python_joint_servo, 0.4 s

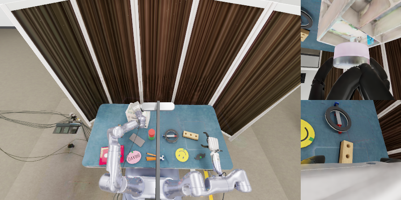R joints 4 -64 9 -93 -82 85 6, 357 -422 223, 54 55 -64, 82 -16 56, 96, tips -20 76 136, -31 154 143, -31 74 86, -43 74 67, -58 71 57. L joints -99 -73 -16 -64 -59 57 59, 610 122 294, 35 -62 -70, 87 49 1, 59, tips 24 87 128, 45 133 145, 34 77 77, 47 83 63, 62 81 51. Camera -63 18 1289, 62 2 -79, 3 -100 0
right.servo_j([0.070, -1.125, 0.151, -1.618, -1.424, 1.483, 0.112])
right.gripper.move(0.096)
right.move_thumb(-0.020, 0.076, 0.136)
right.move_index(-0.031, 0.154, 0.143)
right.move_middle(-0.031, 0.074, 0.086)
right.move_ring(-0.043, 0.074, 0.067)
right.move_little(-0.058, 0.071, 0.057)
left.servo_j([-1.727, -1.269, -0.286, -1.122, -1.035, 0.993, 1.033])
left.gripper.move(0.059)
left.move_thumb(0.024, 0.087, 0.128)
left.move_index(0.045, 0.133, 0.145)
left.move_middle(0.034, 0.077, 0.077)
left.move_ring(0.047, 0.083, 0.063)
left.move_little(0.062, 0.081, 0.051)

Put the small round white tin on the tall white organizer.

left.servo_j([-1.764, -1.413, -0.299, -0.931, -1.088, 1.014, 1.085])
left.gripper.move(0.014)
